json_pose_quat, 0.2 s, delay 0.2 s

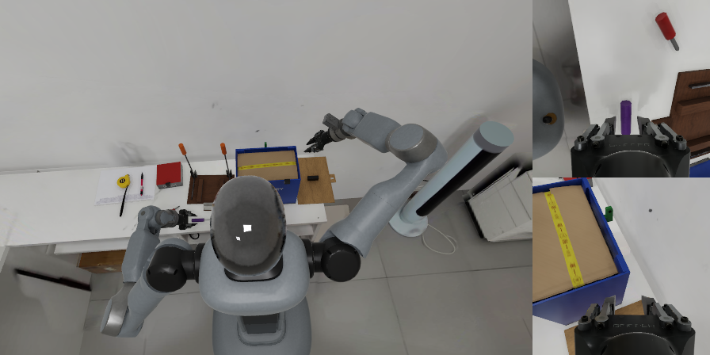R 569 -241 265, 25 49 -83, 93 -36 6, 39. L 337 298 20, 31 -35 -88, 95 1 33, 33. Camera -182 -24 1323, 49 -2 -87, -4 -100 0
{"right": {"position": [0.569, -0.241, 0.265], "rotation": [0.138, -0.784, -0.550, -0.253], "gripper": 0.039}, "left": {"position": [0.337, 0.298, 0.020], "rotation": [0.240, 0.704, 0.668, -0.009], "gripper": 0.033}}

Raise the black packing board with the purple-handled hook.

{"right": {"position": [0.584, -0.210, 0.285], "rotation": [0.161, -0.729, -0.628, -0.219], "gripper": 0.038}, "left": {"position": [0.339, 0.297, 0.018], "rotation": [0.240, 0.704, 0.668, -0.010], "gripper": 0.000}}
